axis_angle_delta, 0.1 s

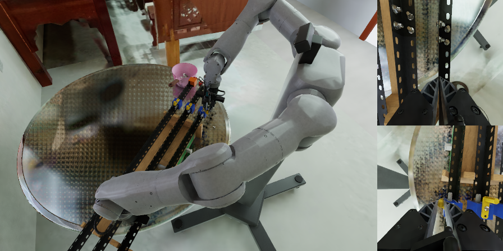R 342 -59 142, 0 21 -98, 100 7 1, 11. L 389 527 103, -1 -6 -100, -100 -2 1, 2. Camera 120 640 940, 26 -56 -78, -91 -42 0

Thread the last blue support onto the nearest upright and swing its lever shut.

right position: 0.0 0.2 0.0; rotation: -0.02 -0.01 -1.00 2.5; gripper: 0.0
left position: 0.0 0.0 0.0; rotation: 0.91 0.19 0.36 0.1; gripper: 0.0
